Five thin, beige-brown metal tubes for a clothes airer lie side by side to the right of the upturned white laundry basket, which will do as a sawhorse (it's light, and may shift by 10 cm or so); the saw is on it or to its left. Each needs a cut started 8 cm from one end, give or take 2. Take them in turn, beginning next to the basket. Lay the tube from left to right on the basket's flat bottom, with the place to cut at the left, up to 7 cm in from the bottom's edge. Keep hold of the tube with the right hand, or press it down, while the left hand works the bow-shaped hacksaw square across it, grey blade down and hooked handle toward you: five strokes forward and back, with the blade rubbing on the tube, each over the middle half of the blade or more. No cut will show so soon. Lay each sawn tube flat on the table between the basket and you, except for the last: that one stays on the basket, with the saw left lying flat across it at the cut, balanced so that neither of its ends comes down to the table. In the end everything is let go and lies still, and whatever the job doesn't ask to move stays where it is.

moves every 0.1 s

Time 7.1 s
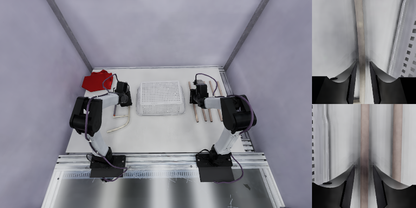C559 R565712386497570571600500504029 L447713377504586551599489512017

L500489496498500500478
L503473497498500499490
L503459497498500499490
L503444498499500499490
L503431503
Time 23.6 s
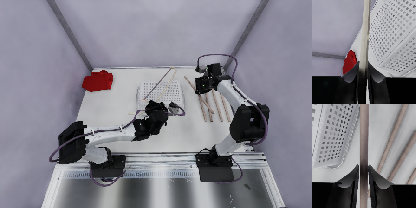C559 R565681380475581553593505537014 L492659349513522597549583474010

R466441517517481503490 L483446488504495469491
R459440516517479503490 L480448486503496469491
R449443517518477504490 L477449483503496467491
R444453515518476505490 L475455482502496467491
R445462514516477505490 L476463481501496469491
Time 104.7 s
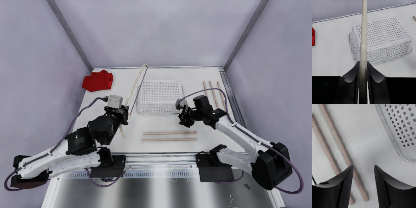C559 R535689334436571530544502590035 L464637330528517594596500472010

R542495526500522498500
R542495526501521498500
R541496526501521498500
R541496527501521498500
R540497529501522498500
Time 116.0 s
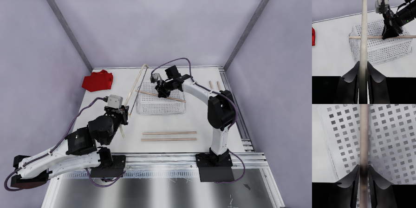C559 R501686378432571520527499596014 L464637330528517594596500472010

R501502487497496499490
R501503487497496499490
R501502488497497499490
R501502489497497499490
R501502490497498499490
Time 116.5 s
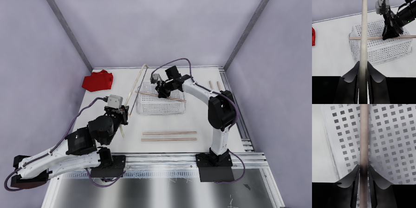C559 R501686377431570518525499597014 L464637330528517594596500472010

R501502491497499499490
R501502492497500499490
R500502494497500499490
R500502496
R500501497
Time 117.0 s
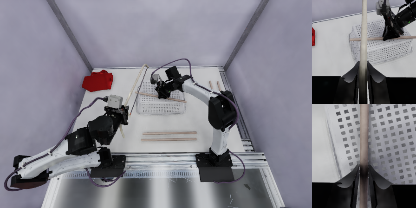C559 R501686375431571517523499597014 L464637330528517594596500472010

R500501498
R500501498
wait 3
R500502500 L499515498496501501491
R500502500 L497530495493502502491
R500503501500500500490 L496544493490503503491
R500503501 L496553491488504505491
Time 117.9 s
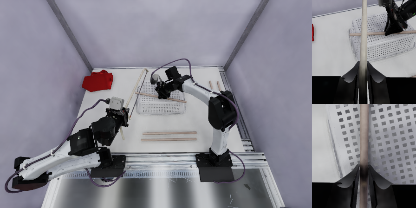C559 R501686375431571516523500597014 L463642329527521594596501472010

R500503501 L497554490487505505491
R500503501 L497552490487505503491
R500503501 L498544490489505502491
R500503501 L498536491491504501491
R500503501 L498528490488504502491
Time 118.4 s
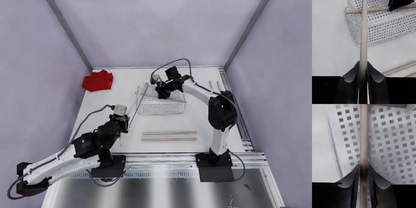C559 R501686375431571516523500597014 L461661327530534589595502467010

R500503500 L497522489485503503491
R500503501 L495523487481503505491
R500503501 L493528483477505509491
R500502501 L494529483479505510491
R500502500 L495529483482505510490
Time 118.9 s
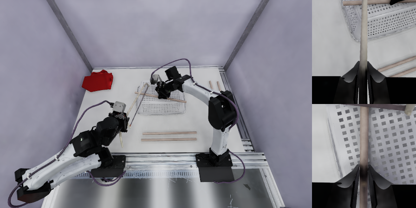C559 R501686375431571516523500597014 L460662327530542585595496468010

R500502500 L504525495486503509491
R500502500 L512519509488500508490
R501503500 L519514522490498507491
R501503500 L523509530492496505490
R501503499 L523505532494496503490
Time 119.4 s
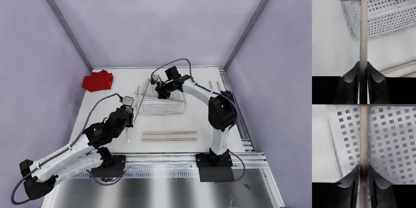C559 R501686375431571516523500597014 L466667334524552582596501472011

R501503499 L523501533496496501490
R501503499 L521499535496496500490
R501503499 L520499537497496500490
R501503499 L518499538496496500490
R501503499 L516499539497496501490
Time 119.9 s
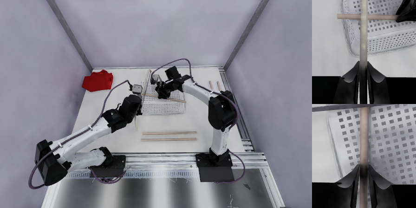C559 R501686375431571516523500597014 L474667350516554583598501480011

R501503499 L515499540497496501490
R501503499 L514499540497495501490
R501503499 L511500538497496501490
R501503499 L509502536497496501490
R501503499 L500503508496500502490
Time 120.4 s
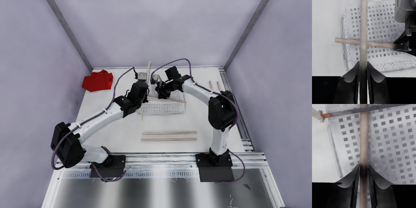C559 R501686375431571517523500597014 L479665367511552585599499488011

R501503499 L495505480496503502490
R501503499 L490507457495506503490
R501503499 L485510445495508503491
R501503499 L484510441495509504491
R501503499 L484512443495509504491
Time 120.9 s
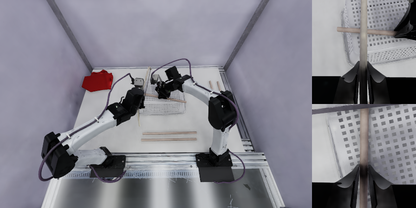C559 R501686375431571517523500597014 L475665355515552584598499483010

R501503499 L482512446495509504491
R501503499 L480512447495509504491
R501503499 L478513448495508504491
R501503499 L477513451495508504491
R501503499 L478513456495507505491
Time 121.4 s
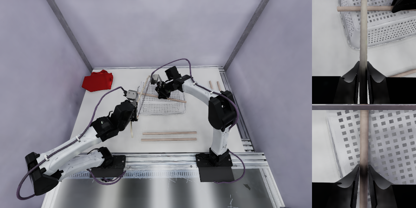C559 R501686375431571517523500597014 L469665339524551583596498473010

R501503499 L479513462495506505491
R501503499 L482513468494505505491
R501503499 L484514473494504505491
R501503499 L487514479494503506491
R501503499 L489514481494503506491
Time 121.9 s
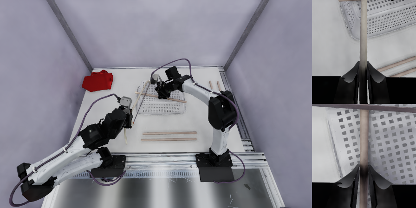C559 R501686375431571517523500597014 L464664330528551582595498469010

R501503499 L490514483494503506491
R501503499 L489514483495503505491
R501503499 L489513483495503505491
R501503499 L489513483495503505491
R501503499 L490512483495503506491
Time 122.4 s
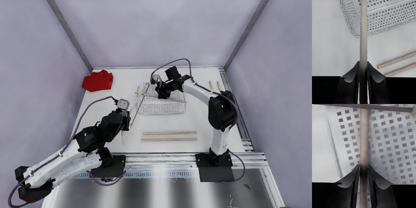C559 R501686375431571517523500597014 L461664327529551581594498467010

R501503499 L492513485495503505491
R501503499 L494513488495502505491
R501503499 L494513491495501505491
R501503499 L496512492495501505491
R501503499 L497511493495501504491
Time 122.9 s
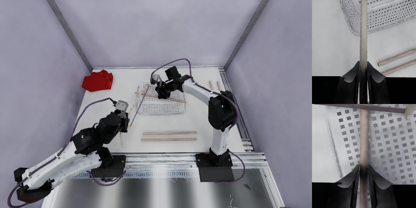C559 R501686375431571517523500597014 L460664325530551581594498466010

R501503499 L497511493495501504491
R501503499 L497511493495501504491
R501503499 L496510494496501504491
R501503499 L496510494496501504491
R501503499 L496509495496501504491
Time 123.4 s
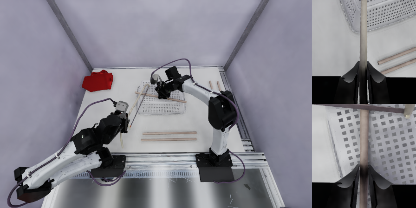C559 R501686375431571517523500597014 L460665325530552580594498466010

R501503499 L497507496497501503491
R501503499 L498506497498500503491
R501503499 L500503499
R501503499
R501503499
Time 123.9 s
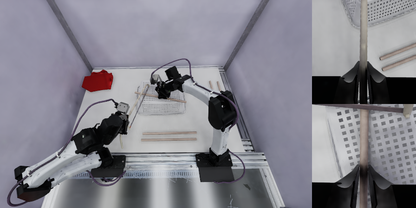C559 R501686375431571517523500597014 L459667323529556578594501465010

R501503499 L500497502
R501503499 L501496502
R501503499 L501496502
R501503499 L501496502
R501503499 L501496502
R501503499 L501497502
R501503499 L501497502
R501502499 L509495514502498498491
R501501500 L518493526502496498491
L527491537503494498491
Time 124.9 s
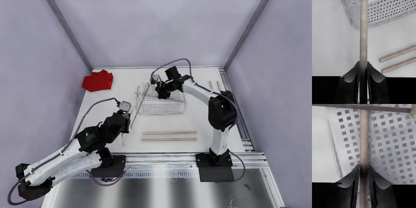C559 R501686375431571517523500597014 L462668326526557578594502467011

L529488544504493497491
L527485546504493496490
L524482547505493495491
L522481548505493495490
L521482549505494495490
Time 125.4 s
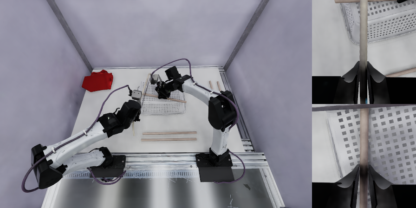C559 R501686375431571517523500597014 L471670342517559579597504476010

L519481549505494495490
L517481551505494495490
L516482551505494495490
L514483551505495496490
L512484548505495496490
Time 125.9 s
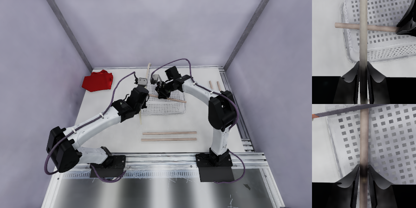C559 R501686375431571517523500597014 L478667359510557581599503486010

L509486545504496497490
L502491516503500498491
L496497490501503499490
L491502467499506499490
L486504455499508500491
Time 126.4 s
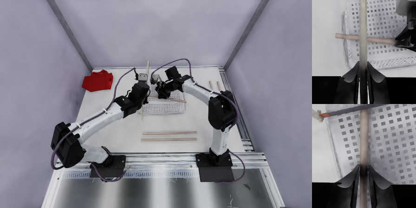C559 R501686375431571517523500597014 L478666362510555583599501488010

L485504449499509500491
L485504450499509500491
L483503453499509500491
L482502455500509500491
L481502456500508500491
